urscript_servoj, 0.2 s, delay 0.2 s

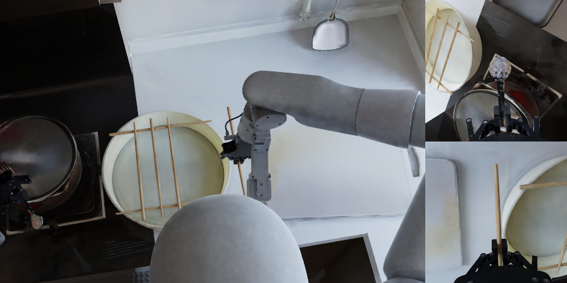R joints 105 34 -116 -98 -1 -28 59, 396 -84 131, 0 14 -99, 0 99 14, 5. L joints -131 84 134 -92 -17 -57 -72, 352 363 209, 8 -47 -88, -48 76 -45, 7. Camera -37 40 1196, 41 -6 -91, -15 -99 0
servoj([1.8291, 0.5913, -2.0332, -1.7128, -0.0110, -0.4897, 1.0356]) # right
rq_move(236) # right
servoj([-2.2914, 1.4677, 2.3443, -1.6133, -0.2897, -0.9926, -1.2491]) # left
rq_move(230) # left

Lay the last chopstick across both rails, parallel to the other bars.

servoj([1.7806, 0.4025, -1.9909, -1.5969, 0.0374, -0.4153, 1.0317]) # right
rq_move(255) # right
rq_move(255) # left
